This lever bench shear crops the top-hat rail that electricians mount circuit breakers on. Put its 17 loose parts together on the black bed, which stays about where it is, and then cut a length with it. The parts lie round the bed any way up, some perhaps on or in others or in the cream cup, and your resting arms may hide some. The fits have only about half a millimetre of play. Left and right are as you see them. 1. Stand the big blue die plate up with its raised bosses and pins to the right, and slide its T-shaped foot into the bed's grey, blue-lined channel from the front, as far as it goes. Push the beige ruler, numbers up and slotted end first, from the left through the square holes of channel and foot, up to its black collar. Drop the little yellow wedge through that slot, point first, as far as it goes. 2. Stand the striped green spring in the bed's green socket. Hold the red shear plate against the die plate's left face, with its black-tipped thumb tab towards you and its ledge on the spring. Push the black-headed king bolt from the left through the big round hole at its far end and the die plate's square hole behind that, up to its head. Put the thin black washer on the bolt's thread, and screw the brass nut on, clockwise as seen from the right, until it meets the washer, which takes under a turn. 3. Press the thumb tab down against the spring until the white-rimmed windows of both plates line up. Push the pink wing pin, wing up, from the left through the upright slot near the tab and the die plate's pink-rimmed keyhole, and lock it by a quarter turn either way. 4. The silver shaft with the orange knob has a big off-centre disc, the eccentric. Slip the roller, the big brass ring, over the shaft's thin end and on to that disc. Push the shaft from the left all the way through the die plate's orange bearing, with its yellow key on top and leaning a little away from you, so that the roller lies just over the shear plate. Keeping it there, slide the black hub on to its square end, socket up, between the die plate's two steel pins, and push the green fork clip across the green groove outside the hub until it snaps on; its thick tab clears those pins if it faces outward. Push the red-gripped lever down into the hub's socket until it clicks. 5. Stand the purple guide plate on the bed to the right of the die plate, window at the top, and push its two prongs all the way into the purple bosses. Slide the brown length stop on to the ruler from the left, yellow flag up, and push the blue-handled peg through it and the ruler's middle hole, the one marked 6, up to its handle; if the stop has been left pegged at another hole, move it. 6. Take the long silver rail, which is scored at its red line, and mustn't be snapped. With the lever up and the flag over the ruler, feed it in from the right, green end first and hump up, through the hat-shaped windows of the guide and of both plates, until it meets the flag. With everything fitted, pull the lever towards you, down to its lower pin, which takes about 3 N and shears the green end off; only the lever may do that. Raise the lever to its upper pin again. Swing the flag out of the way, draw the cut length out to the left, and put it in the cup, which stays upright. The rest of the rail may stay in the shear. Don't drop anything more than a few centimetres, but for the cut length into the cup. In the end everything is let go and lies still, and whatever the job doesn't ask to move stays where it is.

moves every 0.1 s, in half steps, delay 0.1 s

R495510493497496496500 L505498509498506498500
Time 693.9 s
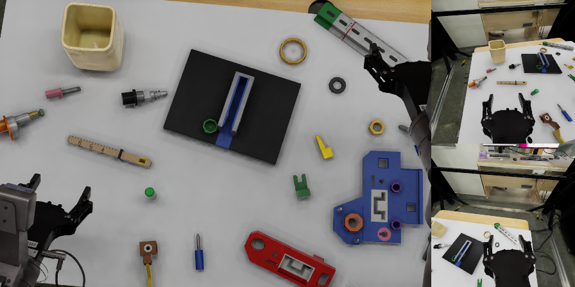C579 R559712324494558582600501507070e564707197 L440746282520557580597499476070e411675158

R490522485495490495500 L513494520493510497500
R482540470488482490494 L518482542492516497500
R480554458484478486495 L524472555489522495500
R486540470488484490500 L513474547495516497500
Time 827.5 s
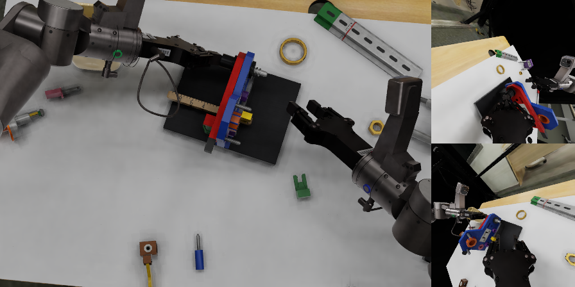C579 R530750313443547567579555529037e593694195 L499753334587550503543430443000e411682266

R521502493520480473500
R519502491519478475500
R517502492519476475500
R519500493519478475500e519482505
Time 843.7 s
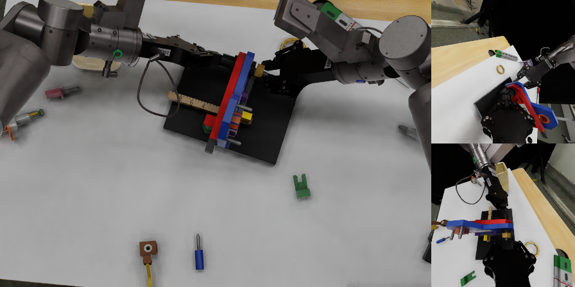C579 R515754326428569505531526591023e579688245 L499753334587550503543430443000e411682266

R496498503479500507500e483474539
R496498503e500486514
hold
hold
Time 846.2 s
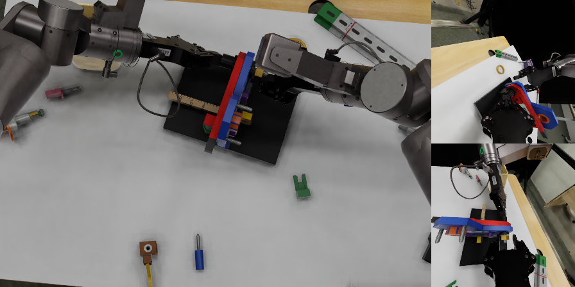C579 R514753329439569539532476592035e588691231 L499753334587550503543430443000e411682266

R505508491535498487500
R503508493533498487500
R503508493533500487500
R503506492533500487500
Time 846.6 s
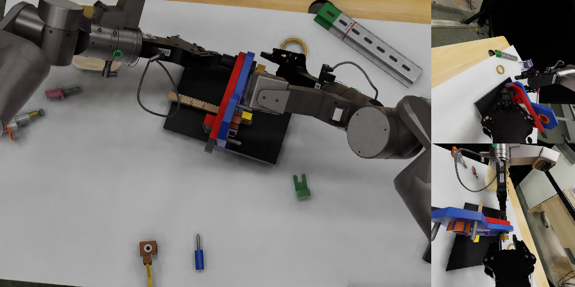C579 R514753329445562556528450582036e590693224 L499753334587550503543430443000e411682266

R503508492533500487500
R503508492533500487500
R503508492533500487500
R503508493533500487500
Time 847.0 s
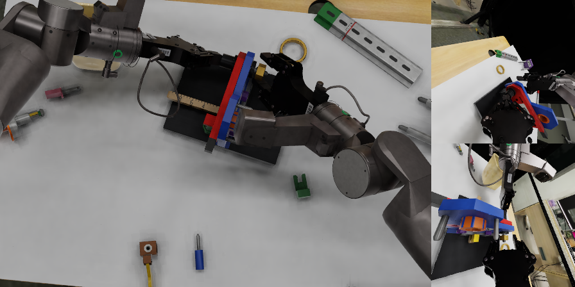C579 R514752329450550571523428566036e591694219 L499753334587550503543430443000e411682266

R501508494531500488500
R501508494531500488500
R501508494533500487500
R501508496533500487500
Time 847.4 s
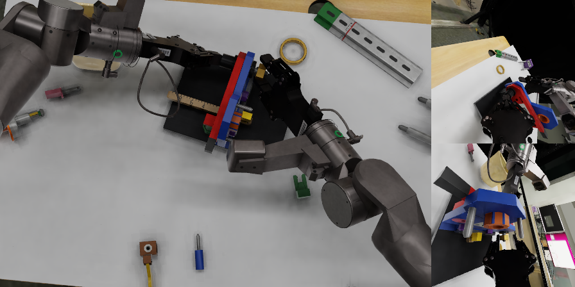C579 R515752329454534582516412545036e589696216 L499753334587550503543430443000e411682266

R501508496533500487500
R501508496533500487500
R502510498533500487500
R502508498533500487500
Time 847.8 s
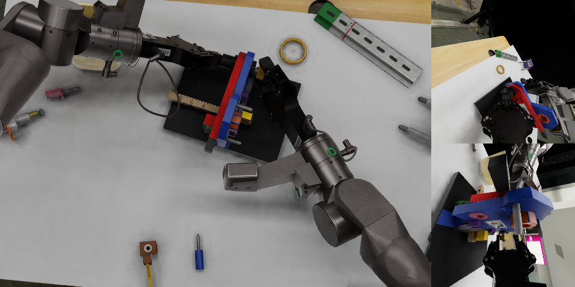C579 R515752329456516589508403521036e585698216 L499753334587550503543430443000e411682266

R502508498532500485500
R500508498532500485500
R500508500517500492495
R500510500504500497495
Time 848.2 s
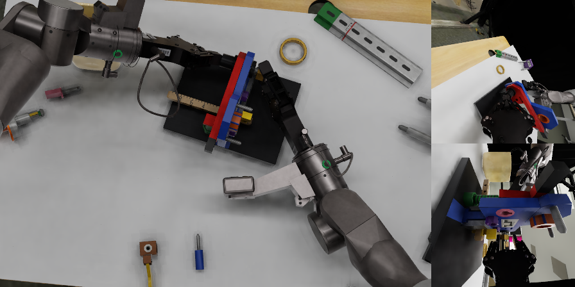C579 R515753329457501590500400501035e580701218 L499753334587550503543430443000e411682266

R500502500502500500490
R500502498500500498490
R500502498500500498490
R500502498500500498490
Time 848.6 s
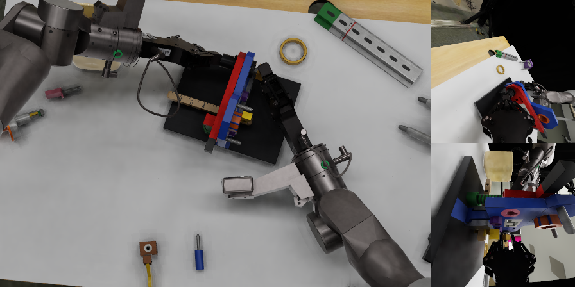C579 R515753329457501590500400501023e579701218 L499753334587550503543430443000e411682266

R500502500500500500490
R500500498500500500495
R500500498500500500495
R500500500500500498495
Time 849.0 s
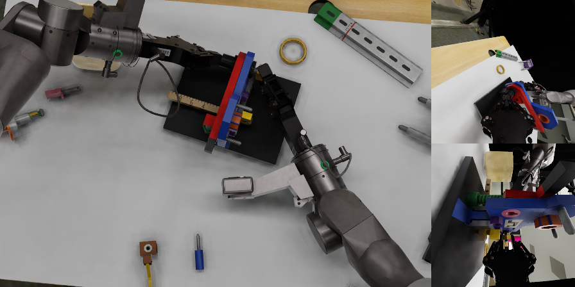C579 R515753329457501590500400501023e579701218 L499753334587550503543430443000e411682266

R500500500500500498505
hold
hold
hold
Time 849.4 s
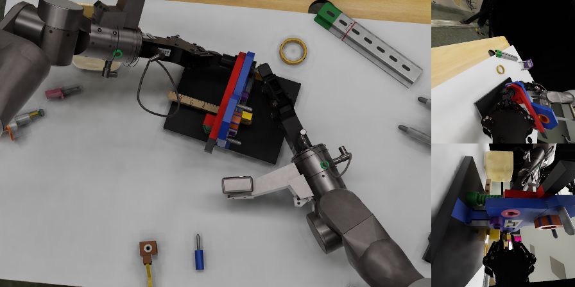C579 R515753329457501590500400501023e580700218 L499753334587550503543430443000e411682266

R500502498486500504500
R500502498471500510500
R500498498465500513500
R500498498465500513500
R500498498467498513500
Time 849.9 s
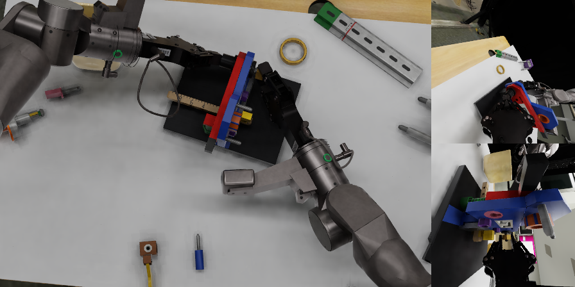C579 R515753329457519588508404525023e585698216 L499753334587550503543430443000e411682266

R500498498467498513500
R500498498465500511500
R500498500465500511500
R500496500467500513500
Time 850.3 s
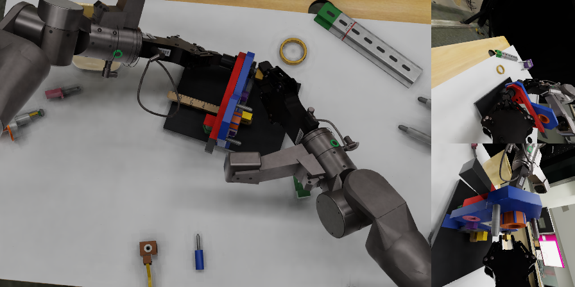C579 R515754328454537581516414549023e589696216 L499753334587550503543430443000e411682266

R500496500467500513500
R500498500467500511500
R500498500467498511500
R498496500465498513500
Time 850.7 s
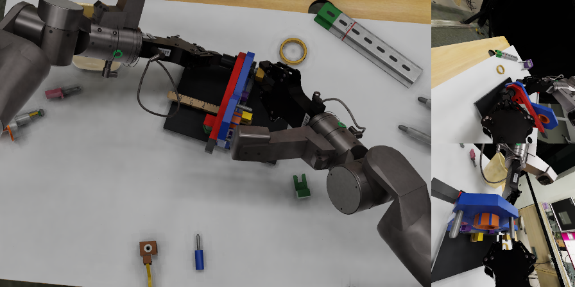C579 R515754328450552569523431569023e591694219 L499753334587550503543430443000e411682266

R498496502465500513500
R498496502467500511500
R498498502467500511500
R498498502465500513500
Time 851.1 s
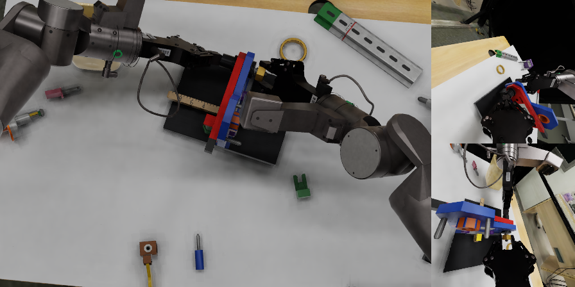C579 R514754327445564554528453584023e590693224 L499753334587550503543430443000e411682266

R498498502465500513500
R500498502465500513500
R500498502465500513500
R500498502465500511500
